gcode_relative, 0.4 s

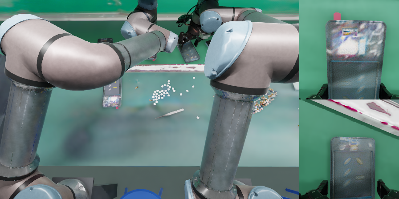R 738 -199 20, -4 13 -99, -33 93 14, 88. L 768 14 21, 21 0 -98, 0 100 0, 87. Camera 73 0 780, 42 1 -91, 1 -100 -1

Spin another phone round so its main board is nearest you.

T1 G91 G1 X-0.5 Y1.3 Z-4.1
T2 G91 G1 X0.1 Y-0.1 Z-4.4 A0.0 B0.0 C0.0 S69.6
